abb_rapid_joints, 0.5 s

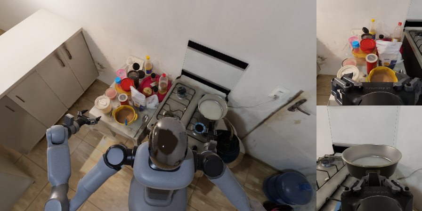R joints -128 45 33 139 34 4 38, 342 -325 265, 94 -16 -31, -16 -99 1, 26. L joints 143 -53 -113 -122 -52 35 51, 301 465 387, 75 -30 -59, -37 -93 0, 102. Camera -184 29 1475, 47 2 -88, 8 -100 2
T_ROB_R: MoveAbsJ [-128.3,44.6,32.8,138.7,34.1,3.8,38.3], vmax, fine, tool0;
T_ROB_R: g_MoveTo 25.8;
T_ROB_L: MoveAbsJ [142.7,-52.6,-113.4,-121.7,-52.5,35.0,51.0], vmax, fine, tool0;
T_ROB_L: g_MoveTo 101.8;

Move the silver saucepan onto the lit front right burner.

T_ROB_R: MoveAbsJ [-156.9,49.3,33.4,140.9,16.2,23.3,34.0], vmax, fine, tool0;
T_ROB_R: g_MoveTo 0.0;
